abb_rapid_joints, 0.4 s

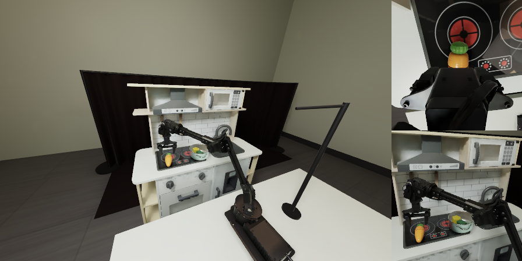R joints 37 30 -38 -3 96 49, 338 244 71, 7 -2 -100, -21 -98 0, 49. Camera -194 343 405, 84 -41 -37, -42 -91 4
MoveAbsJ [37.3,29.8,-37.9,-3.5,96.0,49.2], vmax, fine, tool0;
g_MoveTo 49.1;

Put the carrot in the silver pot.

MoveAbsJ [36.8,29.0,-34.9,-3.6,93.5,49.3], vmax, fine, tool0;
g_MoveTo 50.3;
